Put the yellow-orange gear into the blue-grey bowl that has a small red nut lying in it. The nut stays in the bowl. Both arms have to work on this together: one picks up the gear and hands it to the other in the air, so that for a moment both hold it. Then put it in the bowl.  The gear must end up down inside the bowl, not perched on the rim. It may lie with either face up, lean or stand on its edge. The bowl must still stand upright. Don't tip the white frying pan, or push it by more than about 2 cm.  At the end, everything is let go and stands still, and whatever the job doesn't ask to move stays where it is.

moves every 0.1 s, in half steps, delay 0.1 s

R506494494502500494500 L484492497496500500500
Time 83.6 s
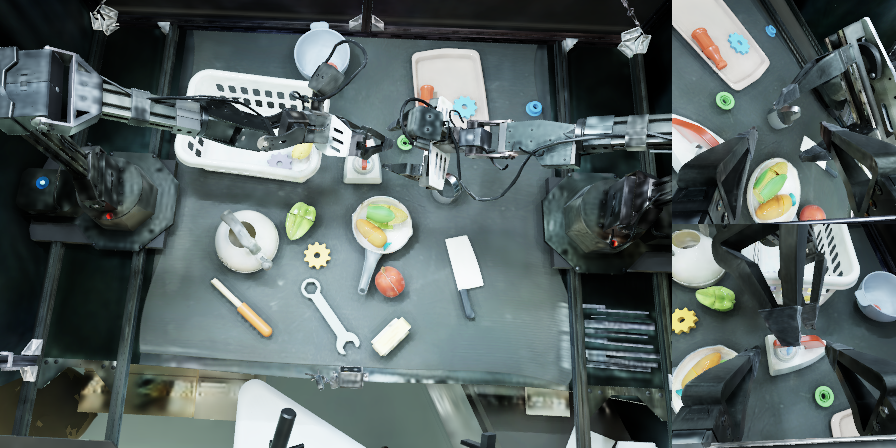C574 R524709346422558522516485598061 L523706349588544517545431443061

R512486489501500486500 L468484494492502500500
R496476464501494480500 L445468491488502501500
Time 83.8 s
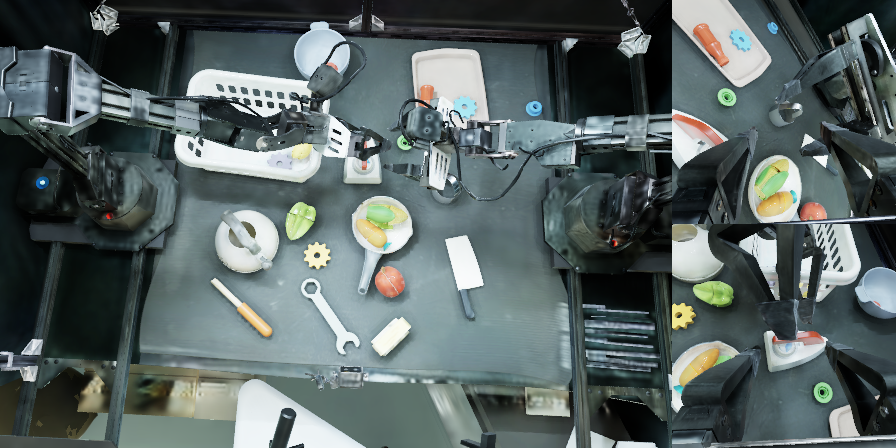C574 R526710346424562522516484597061 L522707348588545516546431444061

R473466441501486478500 L433456489486502501500
R471470447499486484500 L446462497490500498500
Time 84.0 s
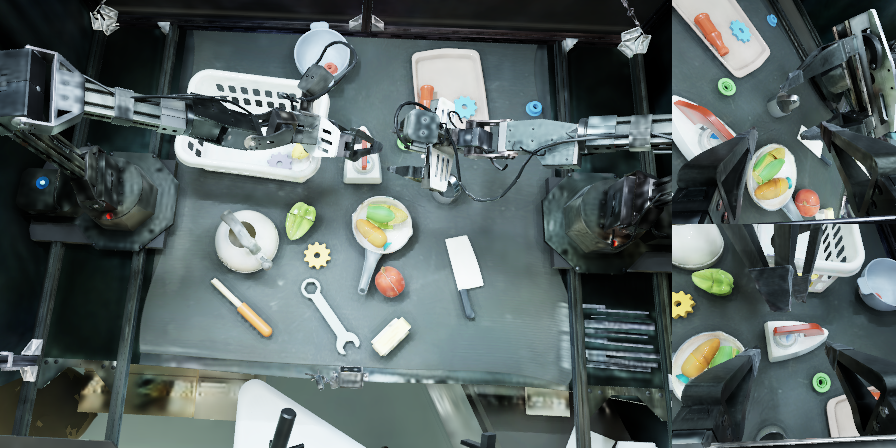C574 R526710344429567521513482598061 L517705346588547513546429447061

R461482446497486484500 L452468496492500500500
R449490442497486484500 L450474496492500502500
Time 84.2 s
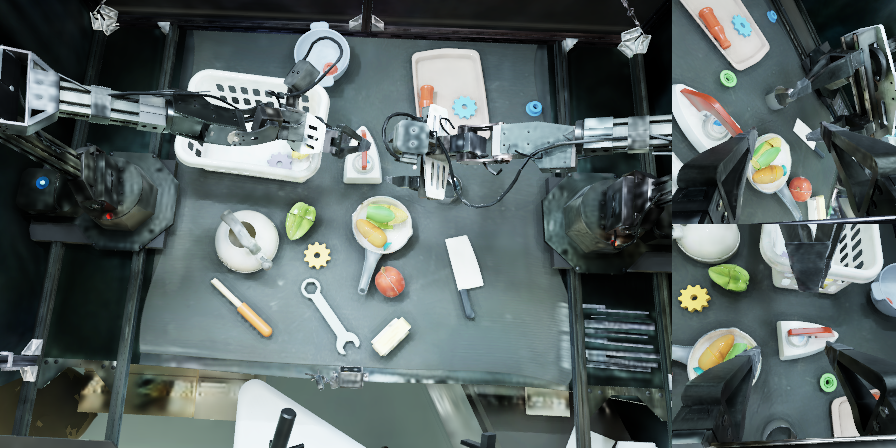C574 R524708339433572518507482598061 L512702345587547511546427449061

R445490439497484484500 L452472496490500500500
R443494435497482486500 L454474500490498500500
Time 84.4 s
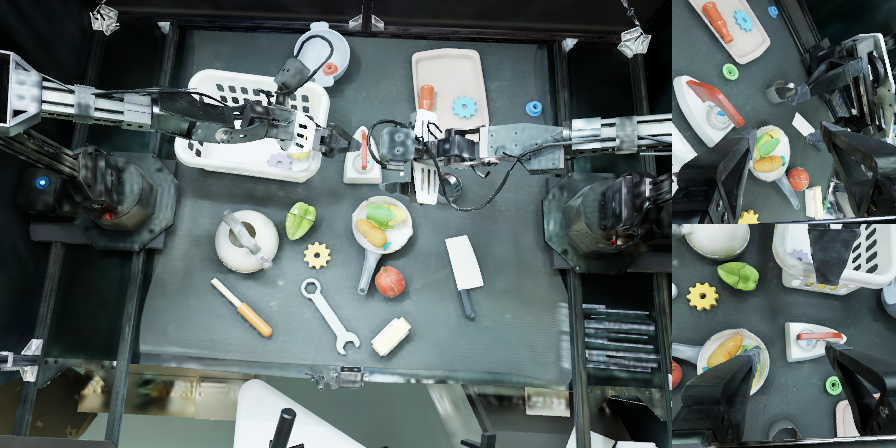C574 R520709335437576515502482598061 L508700344587548509546426451061

R439500437497482486500 L456476496490498502500
R441502441495484486500 L456478498492498502500
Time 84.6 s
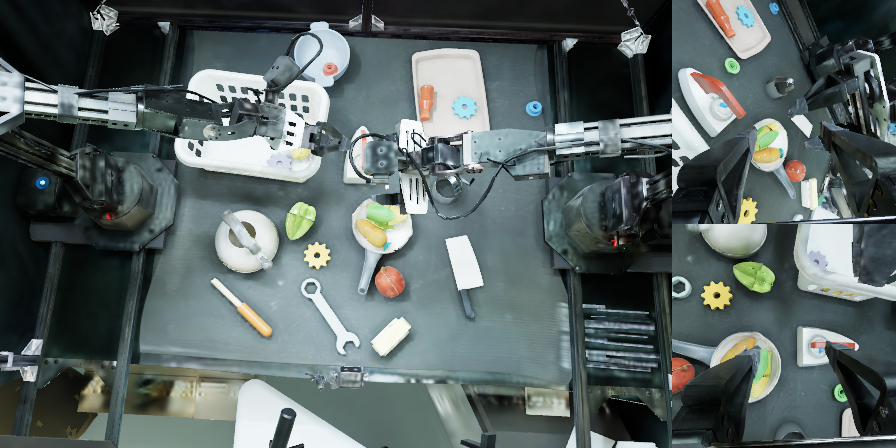C574 R516710330440579512496482598061 L504698344587549508547425453061

R439506439495484486500 L456478498494498502492
R437508439495484486500 L456480498494498504492
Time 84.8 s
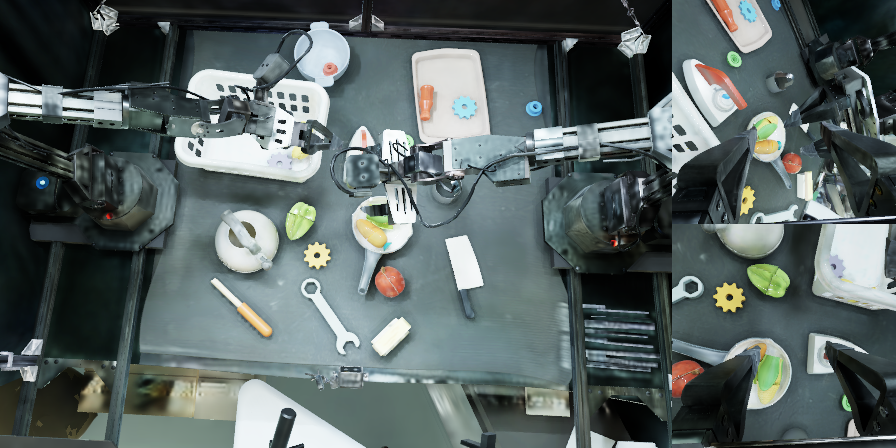C574 R511711325445583508490484598061 L500696343586550507548424456059

R439510441495486488500 L460480498496498504495
R443518441495486488500 L458484498496498504492
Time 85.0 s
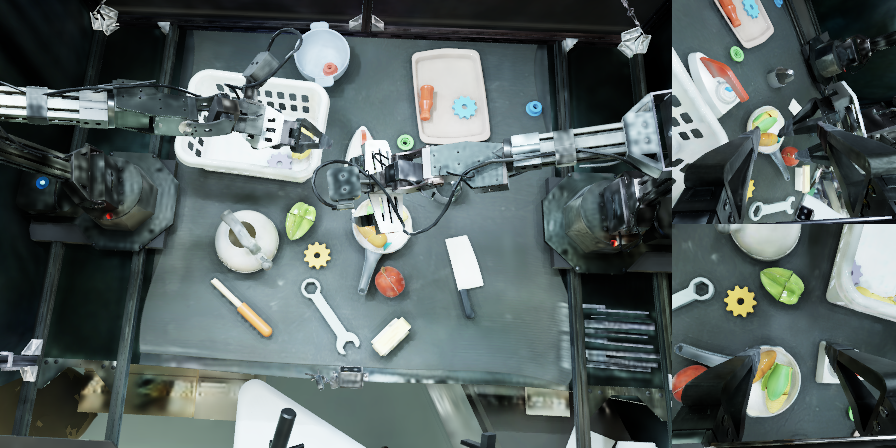C574 R506714321449586505485486598061 L496695342585552506549424458054

R441520443495486488500 L456484496496498504493
R445522445495486488500 L458484496496498504500
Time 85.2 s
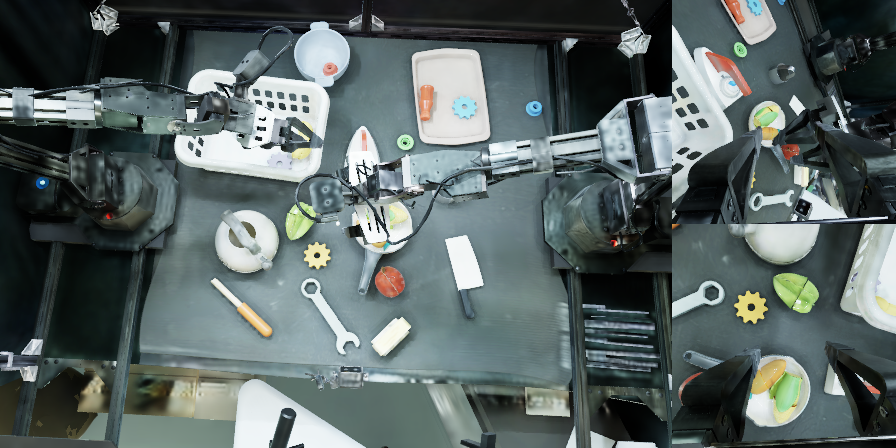C574 R502717317454589502480488597061 L492693342585553506550424459049

R450530450495486488500 L456484496496496504492
R454536454493486488500 L456484494496496506492
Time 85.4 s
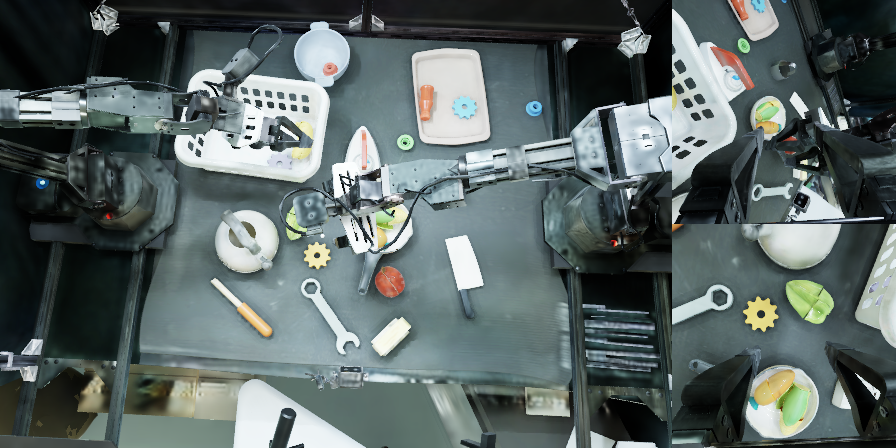C574 R498721313458591499476490597061 L488692341584554506551424461045

R458534458494488490500 L460486494498498506500
R470516467496492494500 L474492495
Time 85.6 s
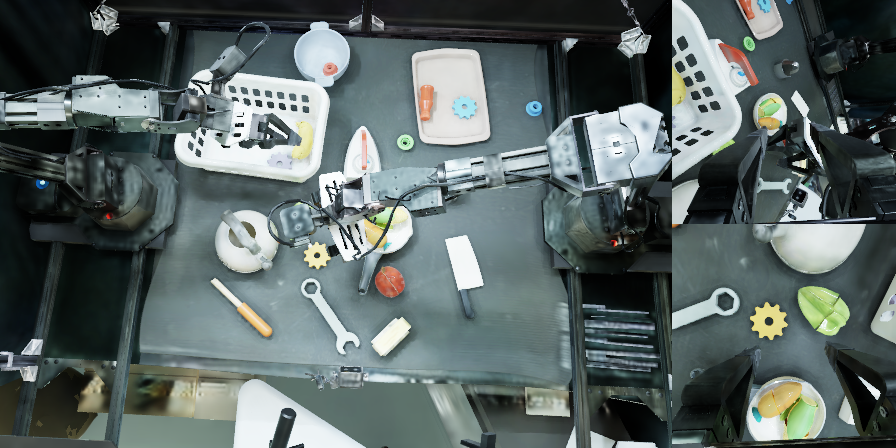C574 R495727310463593497472492596061 L484690341583555507553424463040

R479510475496494496500 L480494493500500504493
R481508481496496498500 L480498493498500504493
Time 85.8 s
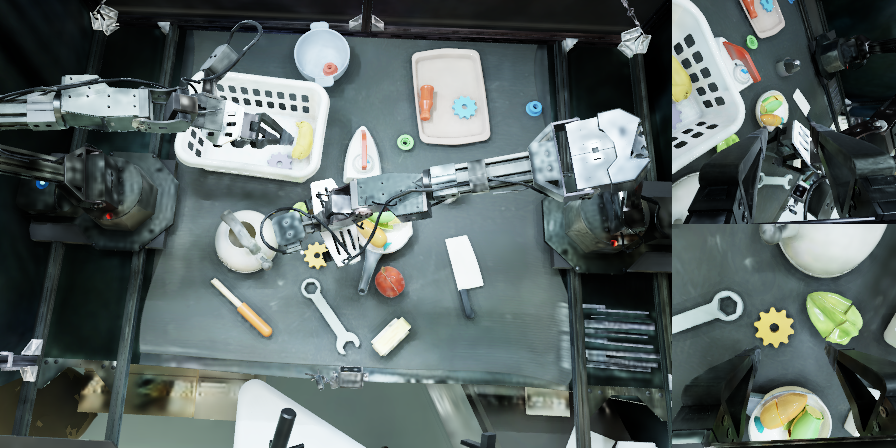C574 R493730309467594495470494595061 L482689341583556507554424464038

R483510483496496498500 L482496493
R485506485 L484498495
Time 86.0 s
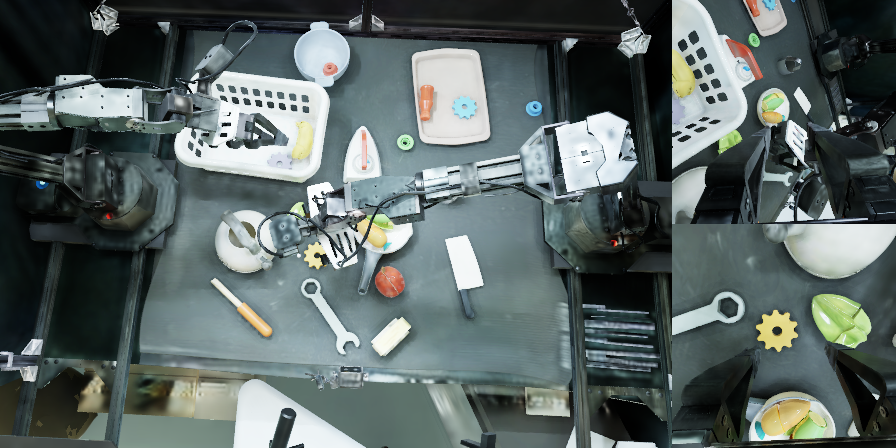C574 R492734308469595494469496595061 L480688340582556507555425464033

R485500487496496502500 L488498497498500502500
R485494487496496502500 L490500496
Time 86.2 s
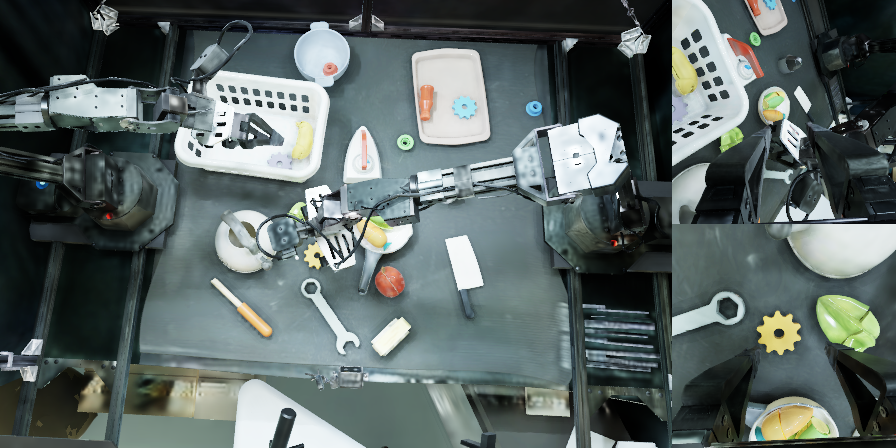C574 R492736307471595493468497595061 L478688340582557507555425464033

R485490489 L492498494
R486490491498498502500 L494498496
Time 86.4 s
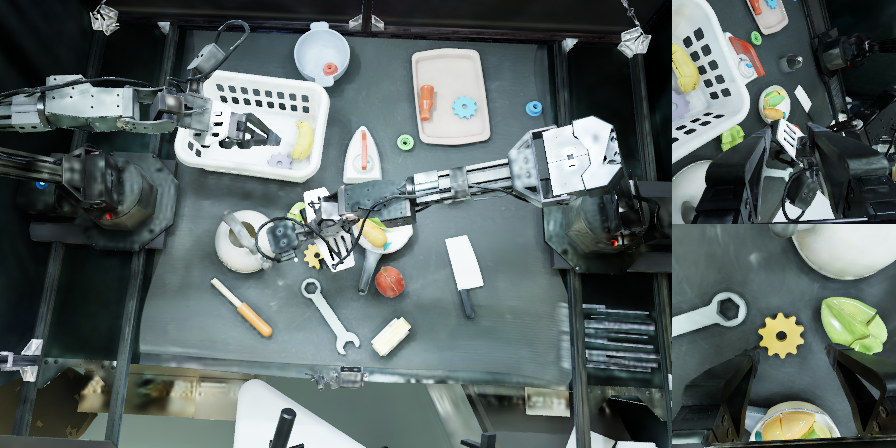C574 R492738307472596492467498594061 L477687340582557507555425465033

R486492491 L494500494500500504500
R486488491 L494502494
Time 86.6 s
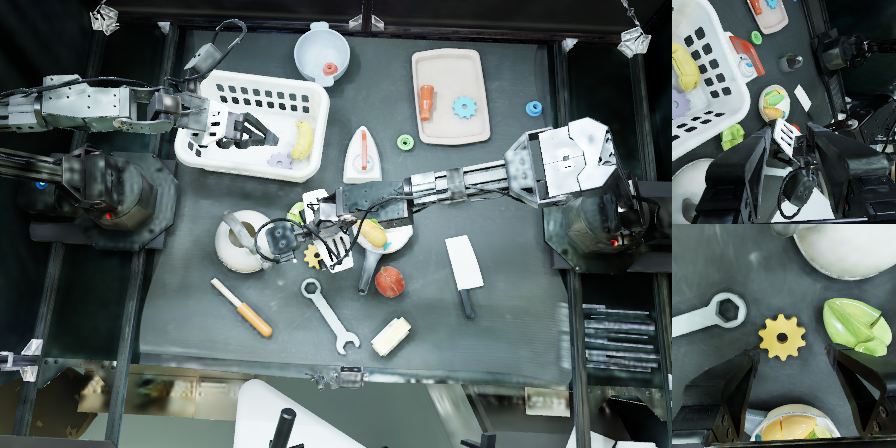C574 R492739307473596492467499594061 L476687340582557507556425465033

R488482491 L498500496
R486478491498498506500
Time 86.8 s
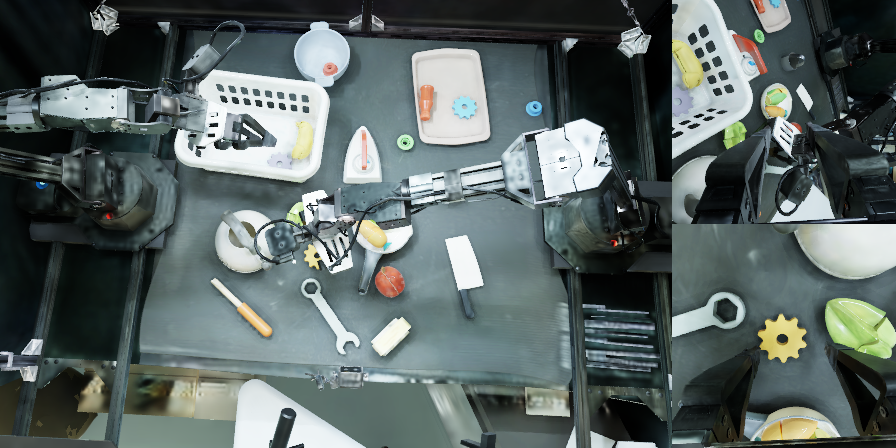C574 R492740306474596492467499594061 L475687339581558507556425465033

R488476491
R488476491
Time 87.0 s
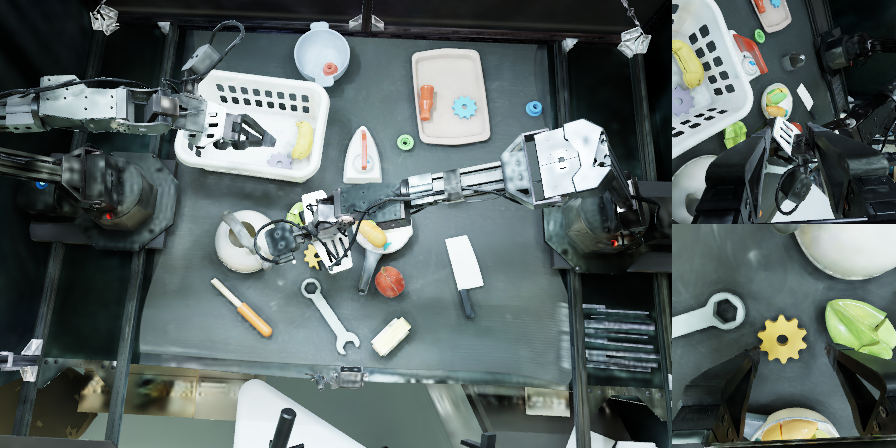C574 R492741306474596492467499594061 L475687339581558507557425465033

R488474493498500506500 L504500498
R490478492
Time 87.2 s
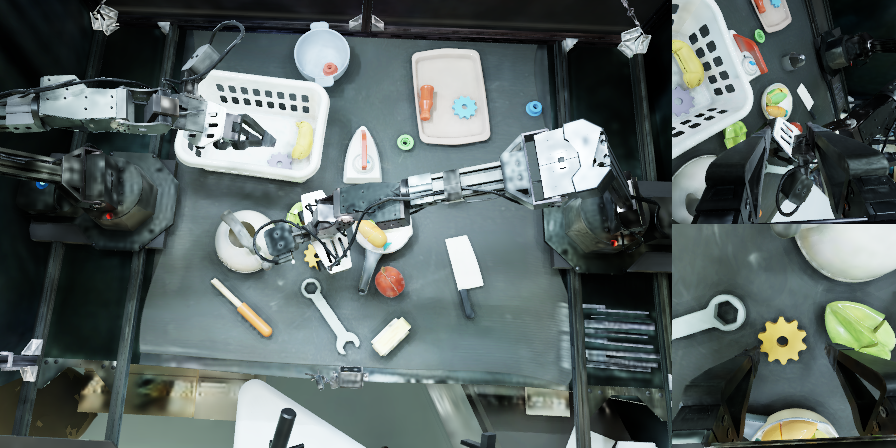C574 R491740306473596491467499594061 L475687339581558507557425465033

R494484492
R496486494
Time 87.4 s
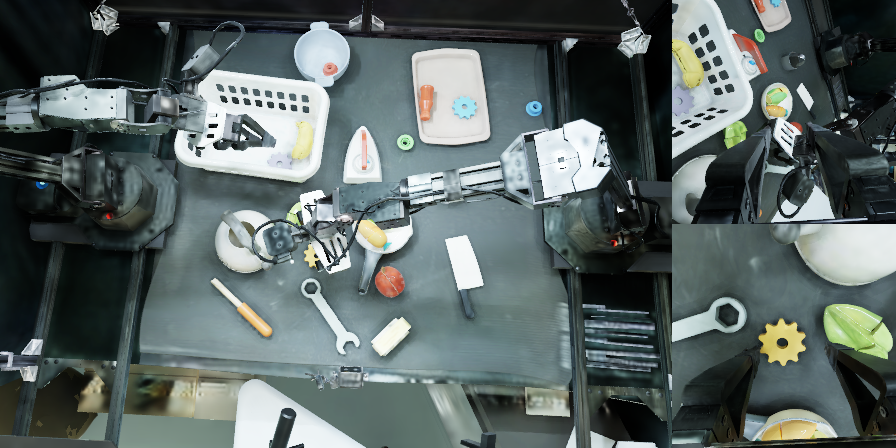C574 R490739306473596491466499594061 L475687339581558507556425465033

R498488498 L502498500
R498490500 L502498502
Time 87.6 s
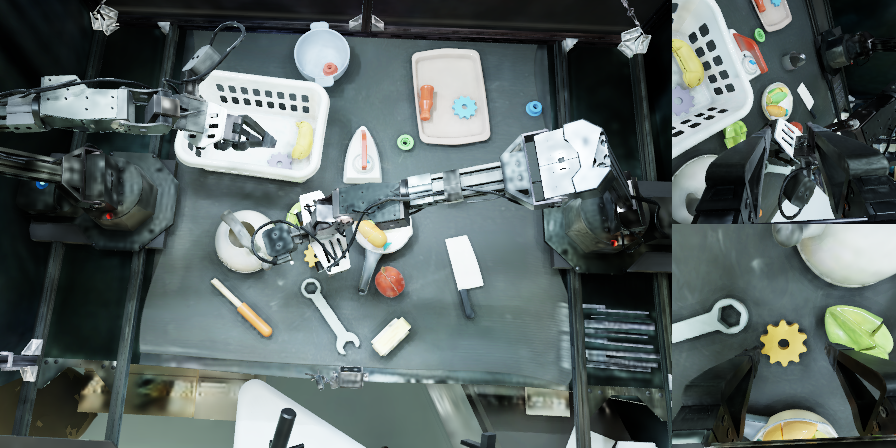C574 R490739306473596491466499594061 L475688339581558507557426465033

R498490500
R500494500
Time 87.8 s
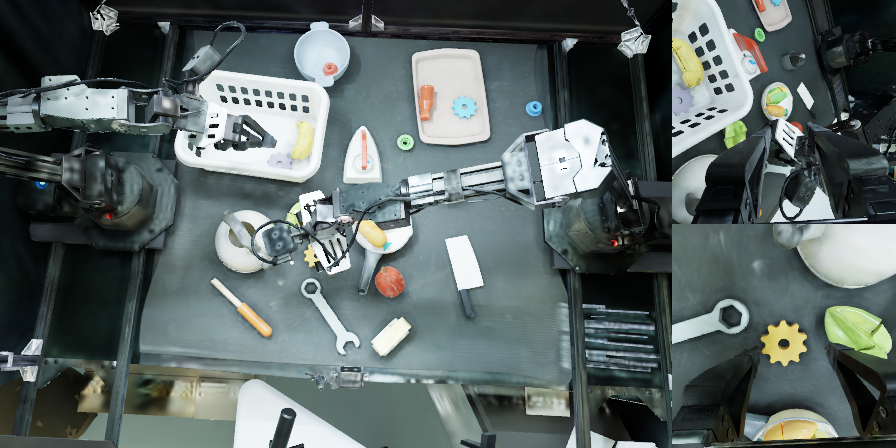C574 R490738306472596491466499594061 L476688339581558507557425465033

hold
hold
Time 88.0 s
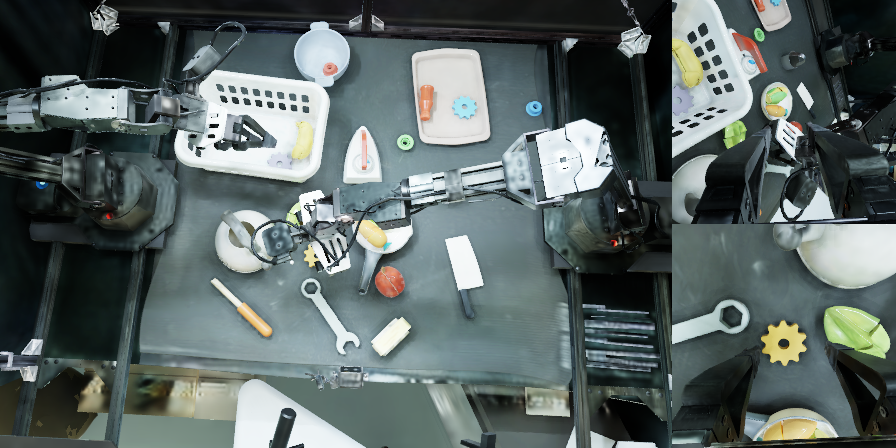C574 R490738305472596491466499594061 L476687339581558506557425465033

hold
hold
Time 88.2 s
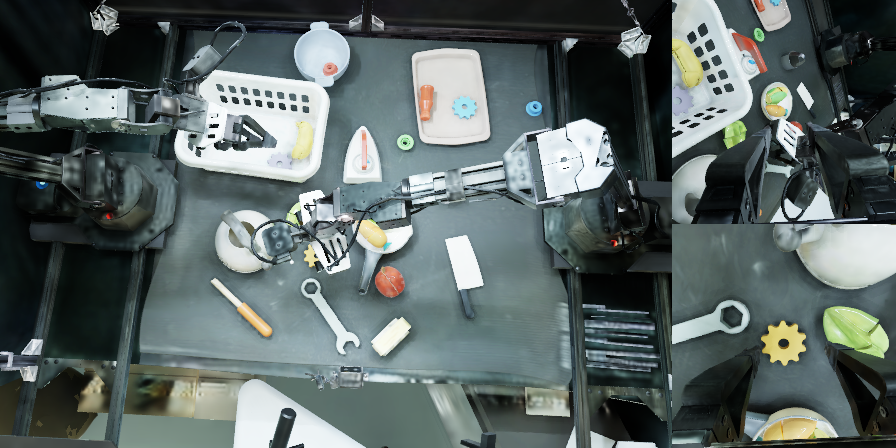C574 R490738305472595491466499594061 L476687339581558506556425465033

hold
R504510494
R510522490
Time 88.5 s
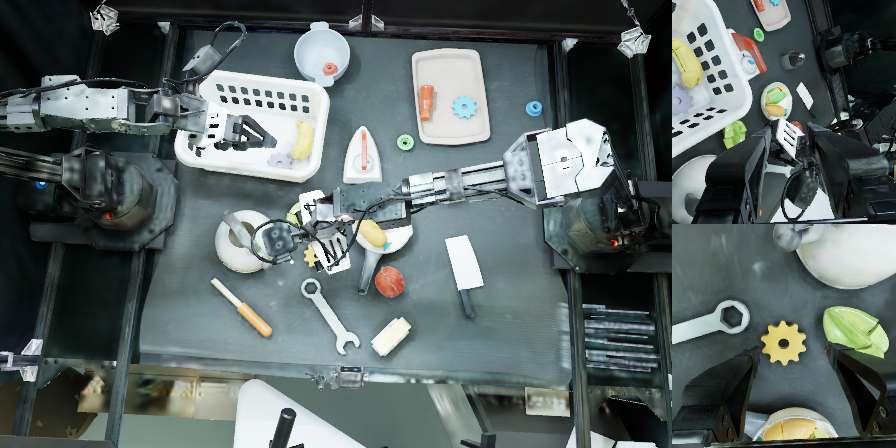C574 R490738305471595491466499594061 L476687339581558506556425464033

R512534489
R512538493500498498500
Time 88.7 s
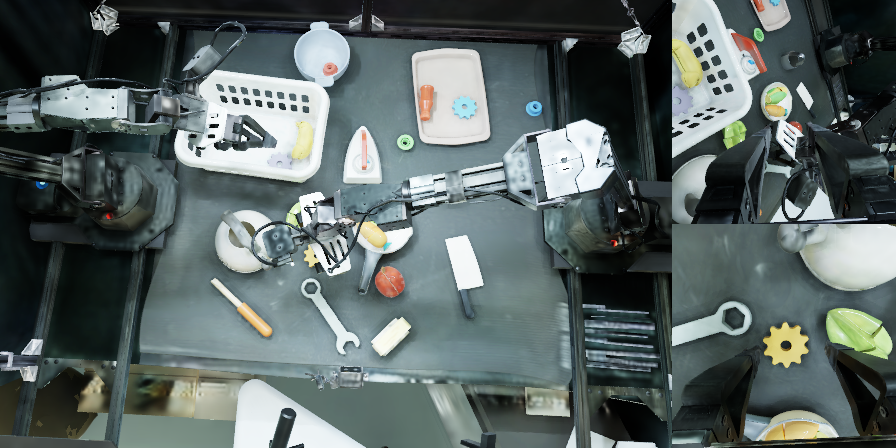C574 R490739304471595491466499594061 L476687339581558506556425464033

R510532498
R508532502
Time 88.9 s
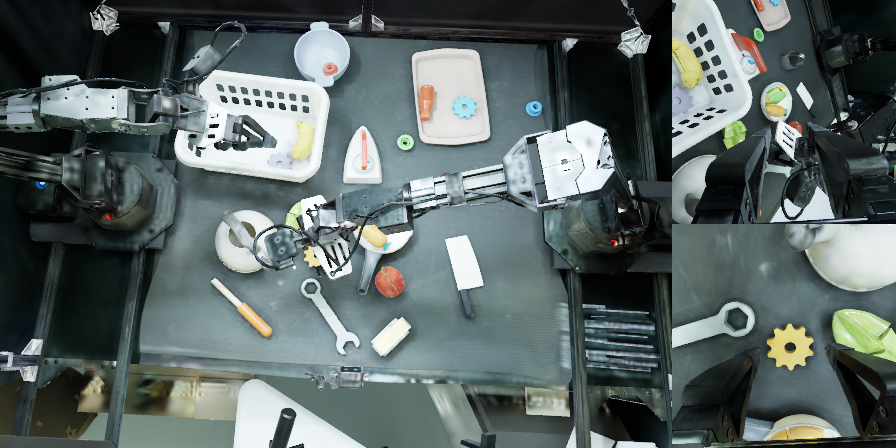C574 R490740304470595490465498594061 L476687339581558506556425464033

R510536504
R510542502
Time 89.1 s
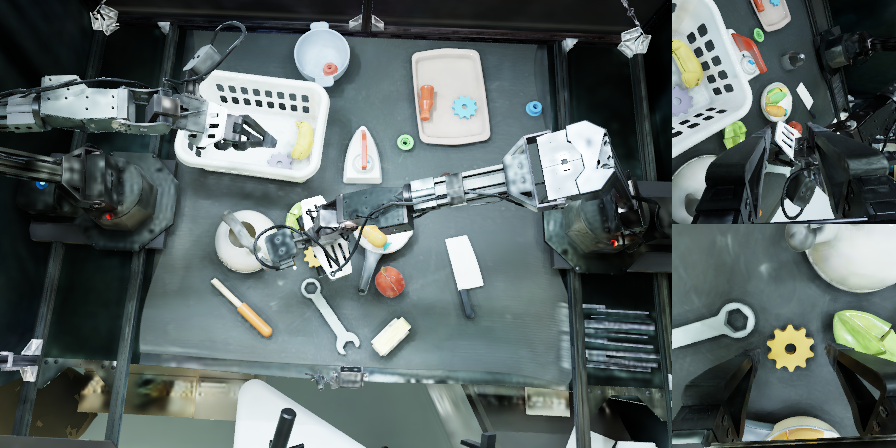C574 R490740303469595490465498594061 L476687339581558506556425464033

R512542501500500494500
R512544501500500492500
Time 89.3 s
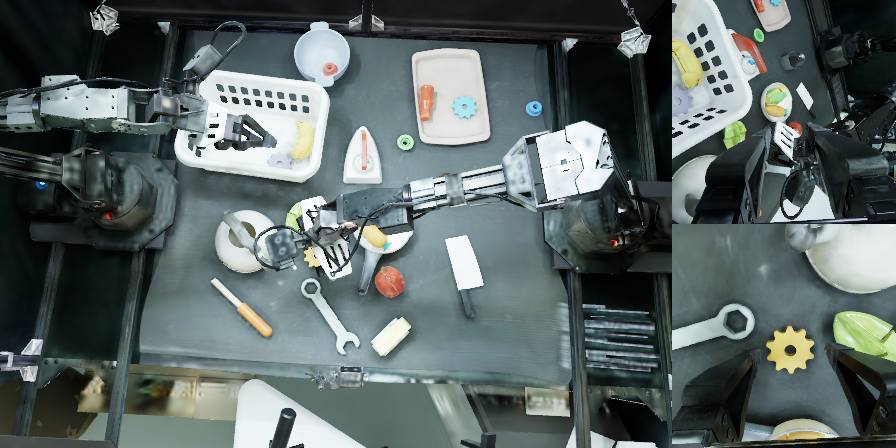C574 R490741303469594490465498594061 L476687339581558506556425464033

R512544501502500494500
R512546503502500494500
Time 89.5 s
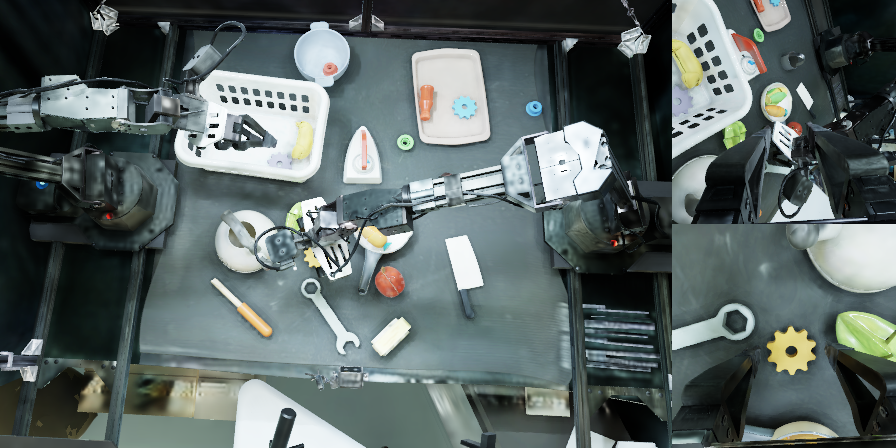C574 R490742303469595490466499594061 L476687339581558506556425464033

R512540503502500494500
R512536501500500492500
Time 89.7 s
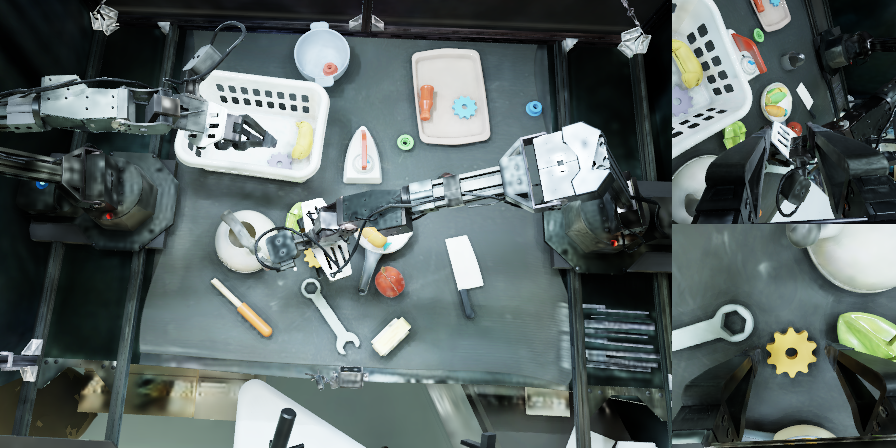C574 R490743303469594490466498594061 L476687339581558506556425464033

R512532503500500492500
R512530501502500494500
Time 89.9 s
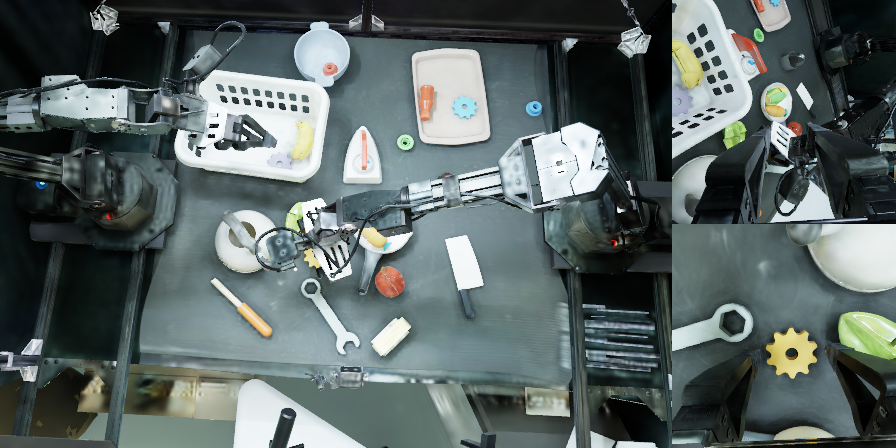C574 R490744303469595490466499594061 L476687339581558506556425464033

R510528504
R510528504
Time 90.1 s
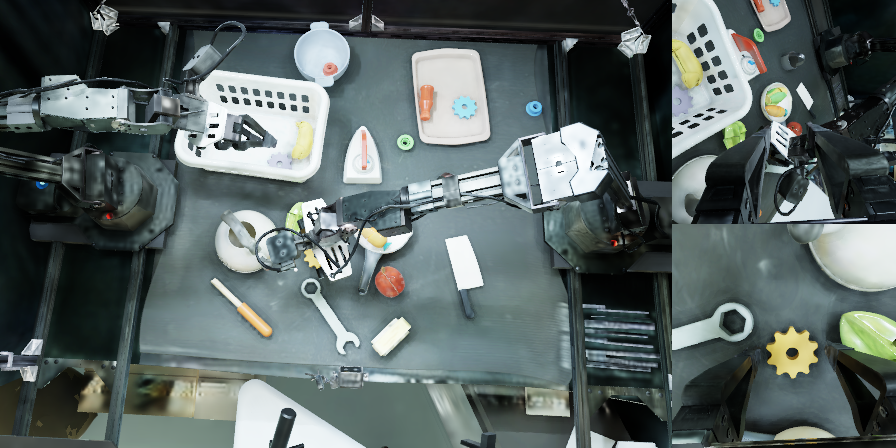C574 R490744303469595490465499594061 L476687339581558506556425464033

R508522502
R506514502
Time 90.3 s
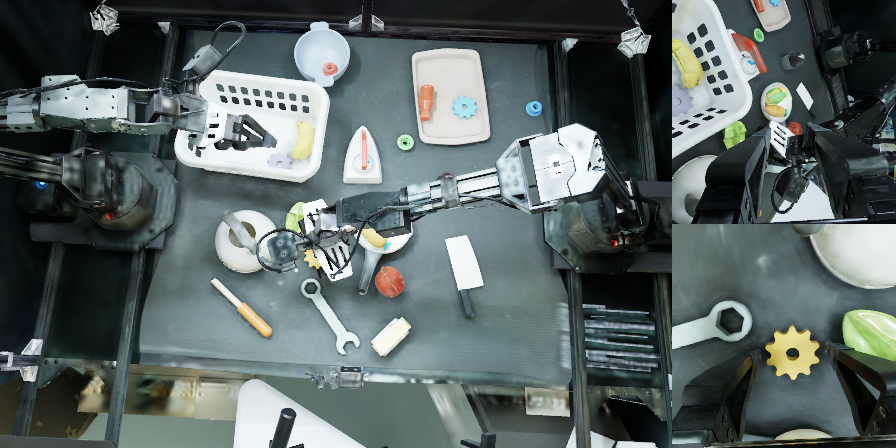C574 R491746303470595490465499594061 L476687339581558506556425465033

R504508502
R504506500
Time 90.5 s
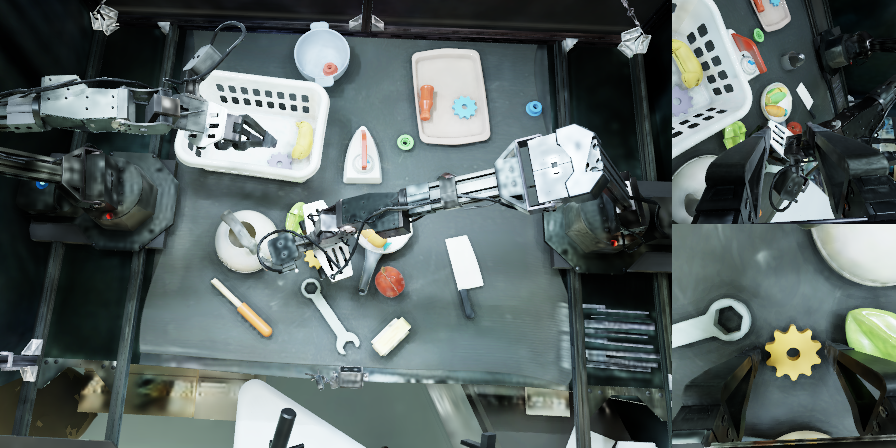C574 R491747304471595490465499594061 L476687339581558506556425465033

R504504502
hold
R502502500500500500475
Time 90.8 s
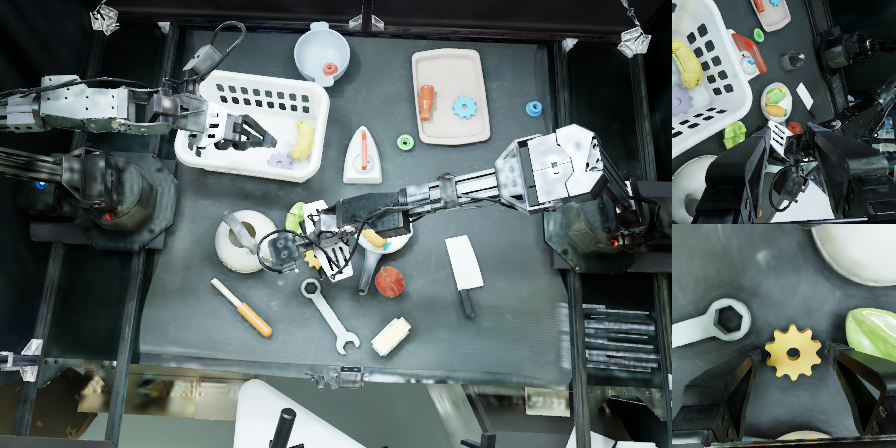C574 R491747304471595491465499594061 L476687339581558506556425465033

R502504500500500498475
R502504504500500498485
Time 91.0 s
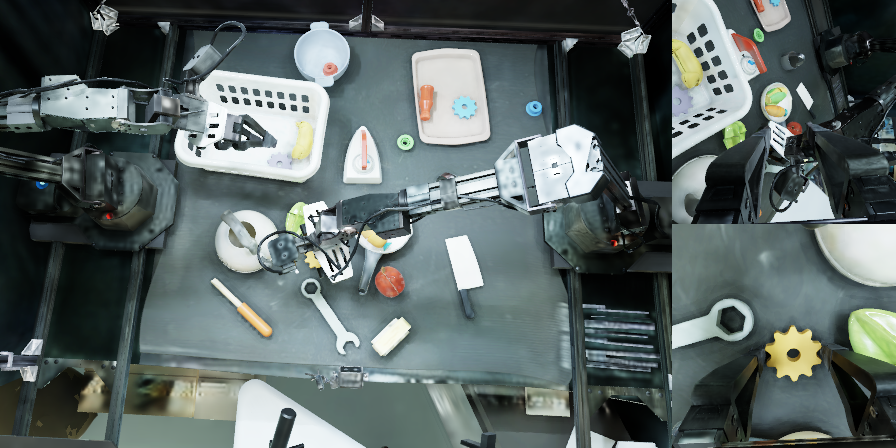C574 R491747303471595490465499594051 L476687339581558506556425465033

R502504504500500498486
R500502504500500500486
R502482504 L506498498496498500500
R502460506 L512496497
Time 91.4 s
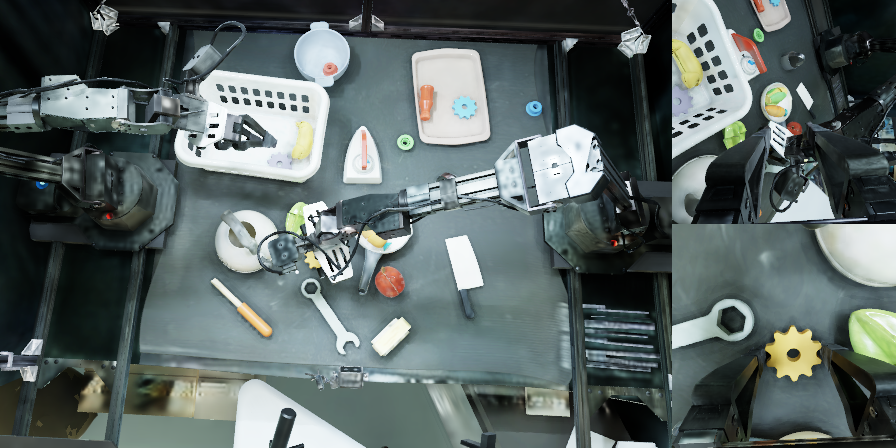C574 R491747303471595490465499594051 L476687339581558506556425465033

R503432514501508512490 L520496499492496500500
R495404520501514526490 L524494497492496498500
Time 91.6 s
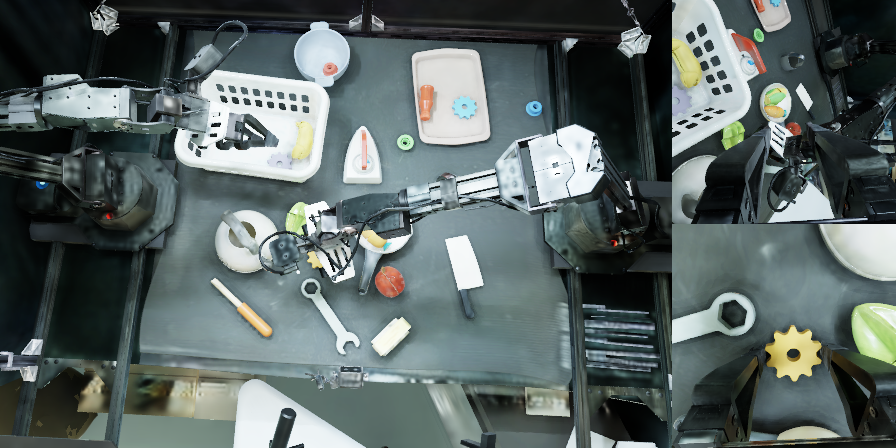C574 R493746303473596491465500594051 L477687339581558506557425466033

R489408517499514528490 L520494497492496498500
R493412526499514530490 L520496497492496498500
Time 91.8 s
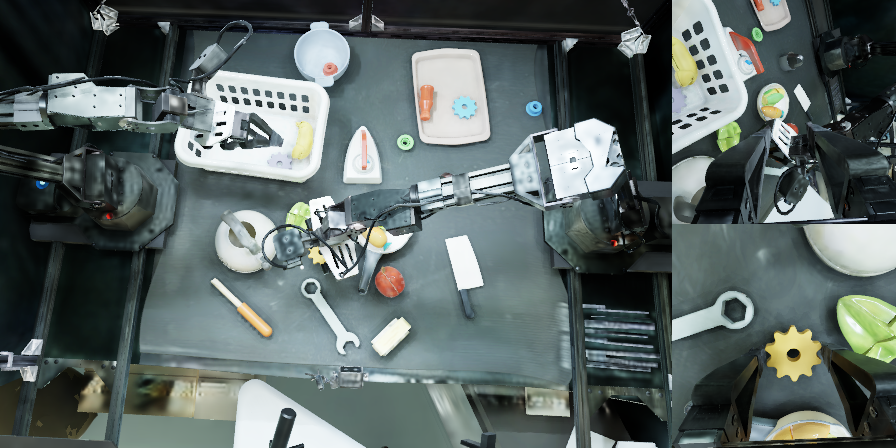C574 R493740304467594492469497595051 L479687339581559506557424469033

R500412536502516532490 L522498497492494498500
R498418532501514530490 L518496497494496498500
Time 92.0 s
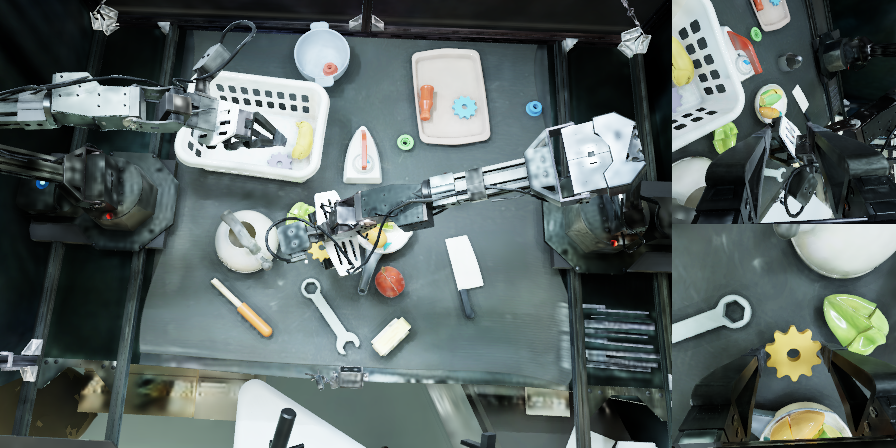C574 R493735306461592494473495596051 L480687339581559506558424471033

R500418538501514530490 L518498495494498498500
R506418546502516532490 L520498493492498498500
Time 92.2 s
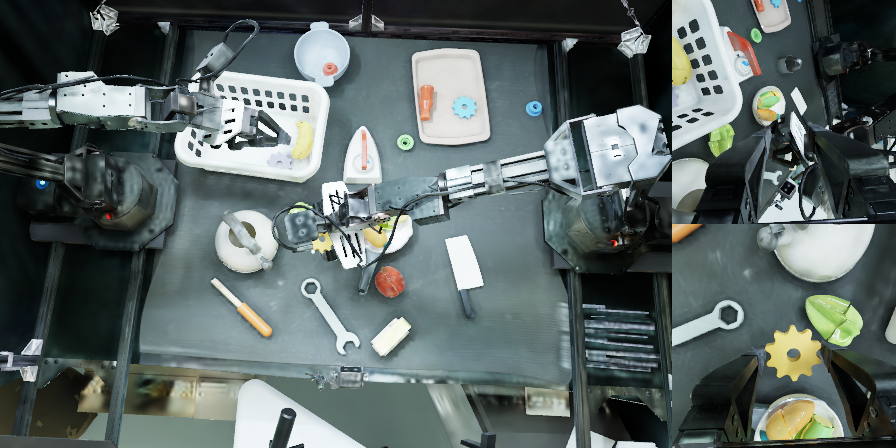C574 R494730309453588496477492597051 L481687340581559507558423473033

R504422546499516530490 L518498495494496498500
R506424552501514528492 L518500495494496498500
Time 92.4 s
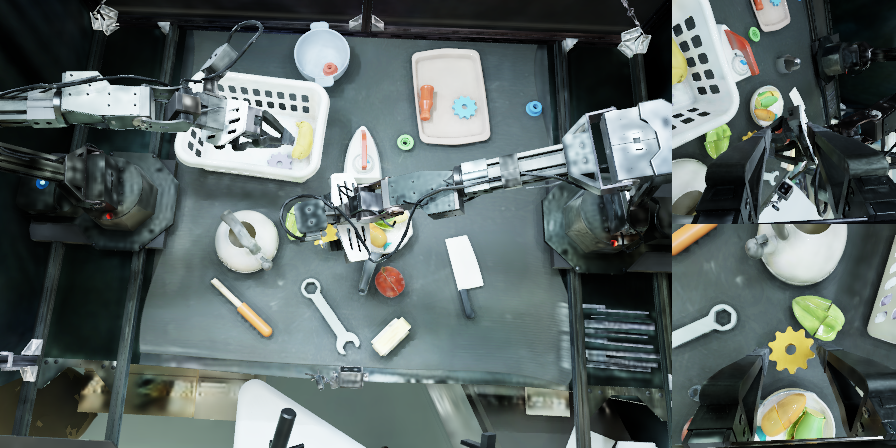C574 R495724312446584499482490598041 L483687339581559506558423476033

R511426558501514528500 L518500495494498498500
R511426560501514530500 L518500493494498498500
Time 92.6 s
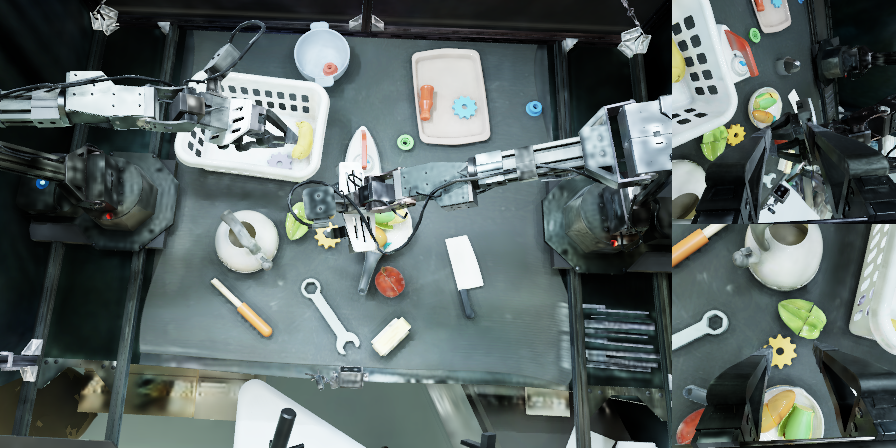C574 R496719316441581501487488598037 L484688340581559507559422478033

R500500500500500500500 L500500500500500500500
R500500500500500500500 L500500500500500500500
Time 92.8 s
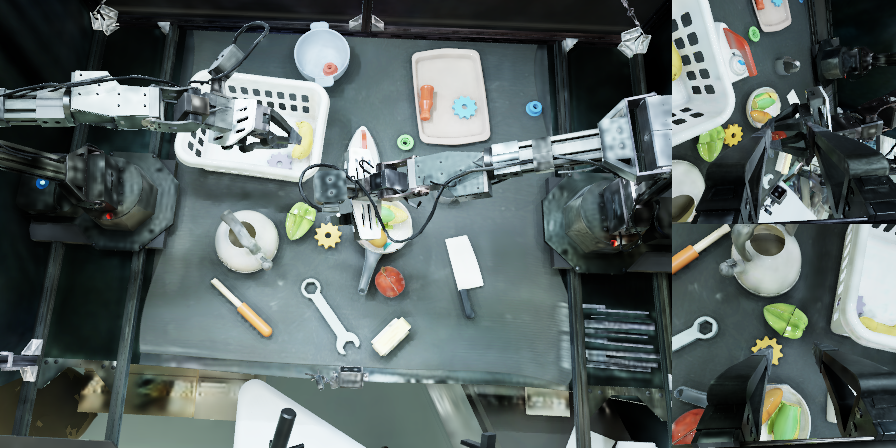C574 R497716321437577504491487599037 L485688340580559507559422479033

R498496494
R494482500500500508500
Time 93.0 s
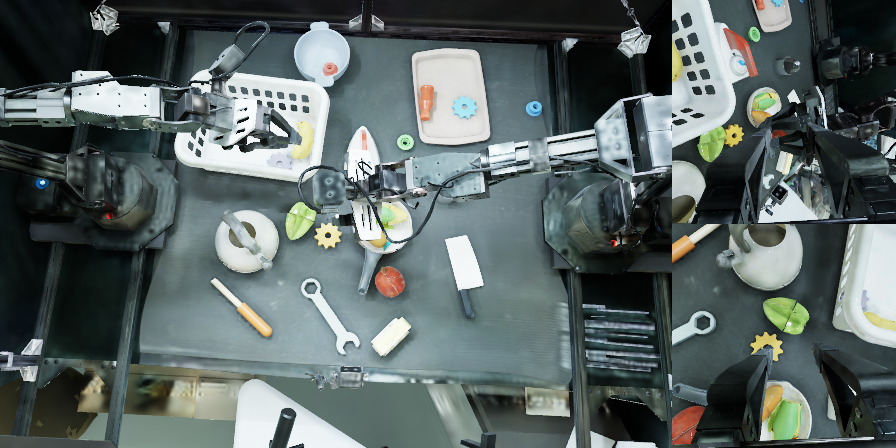C574 R497718320438579504490487599037 L485688340580559507559422479033

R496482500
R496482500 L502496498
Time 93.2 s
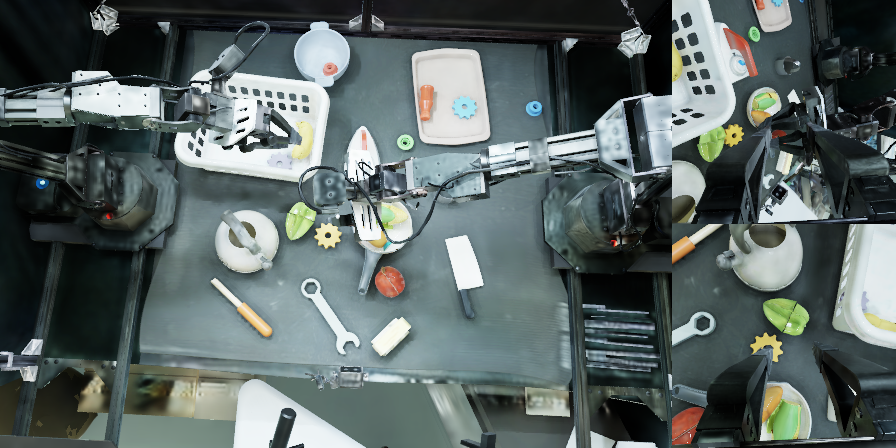C574 R497718320438578504490487599037 L485688340580559506559422479033

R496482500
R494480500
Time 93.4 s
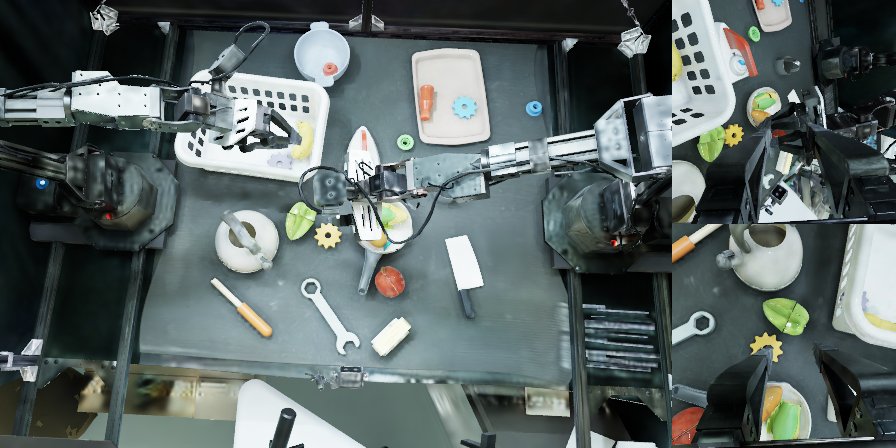C574 R497718320438578504490487599037 L485688340580559506559422479033

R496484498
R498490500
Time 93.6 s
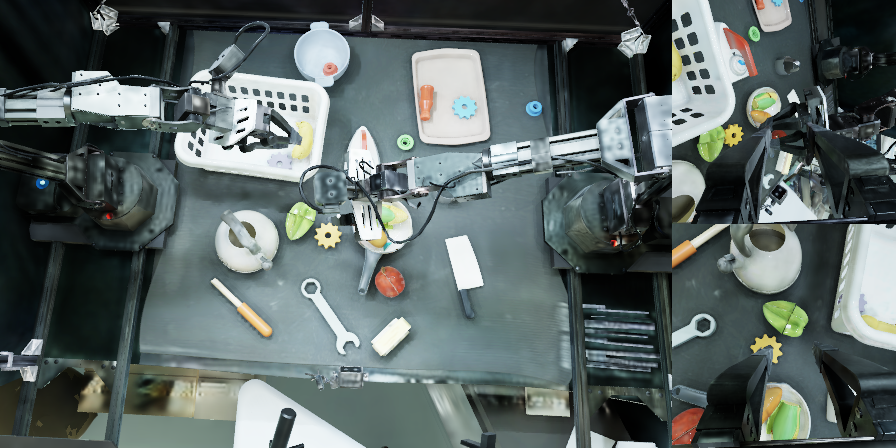C574 R497717320437577504490487599037 L485688340580559506559422479033

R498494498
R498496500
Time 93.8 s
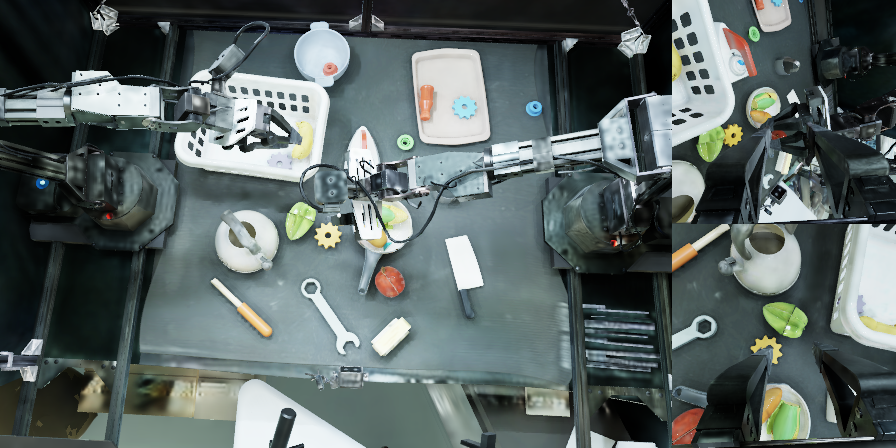C574 R497716320436577504490487599037 L485688340580559506559422479033

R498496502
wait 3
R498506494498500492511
